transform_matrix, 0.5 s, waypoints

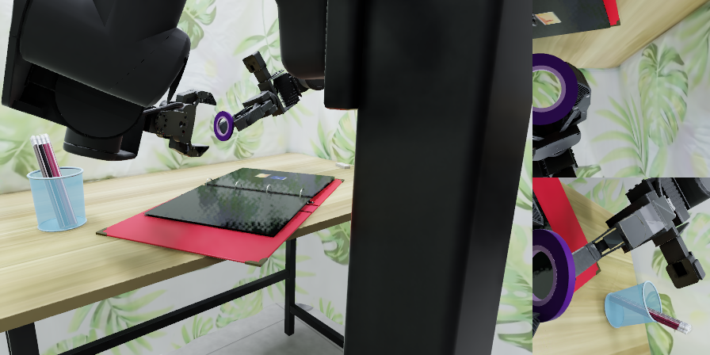R 319 -3 155, -24 90 -36, 95 14 -28, 68. L 301 53 170, 53 -83 -16, -4 -21 98, 92. Camera -480 479 269, 78 -58 -24, -60 -80 0
right matrix: 0.200 0.949 -0.242 0.319 0.408 0.144 0.901 -0.003 0.891 -0.279 -0.359 0.155; gripper: 0.068
left matrix: 0.847 -0.043 0.530 0.301 0.512 -0.209 -0.833 0.053 0.147 0.977 -0.155 0.170; gripper: 0.092

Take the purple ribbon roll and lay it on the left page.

right matrix: 0.212 0.953 -0.218 0.317 0.323 0.142 0.936 -0.006 0.922 -0.269 -0.277 0.153; gripper: 0.058
left matrix: 0.837 -0.057 0.544 0.315 0.524 -0.198 -0.828 0.048 0.155 0.978 -0.136 0.168
